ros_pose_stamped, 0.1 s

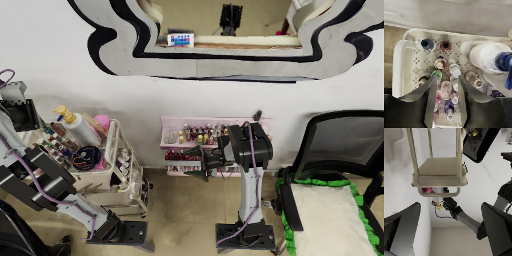R 278 -9 100, -6 93 -35, -100 -6 1, 86. L 318 526 325, 68 11 -72, 17 -99 1, 30. Camera -97 -41 950, 55 1 -83, 3 -100 0
right_pose: {position: {x: 0.2784, y: -0.0089, z: 0.1001}, orientation: {x: -0.597, y: 0.565, z: 0.417, w: 0.388}}
right_gripper: {position: 0.0859}
left_pose: {position: {x: 0.3183, y: 0.5265, z: 0.3254}, orientation: {x: -0.924, y: -0.081, z: -0.372, w: 0.025}}
left_gripper: {position: 0.0297}

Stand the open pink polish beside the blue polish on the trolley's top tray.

finished: true
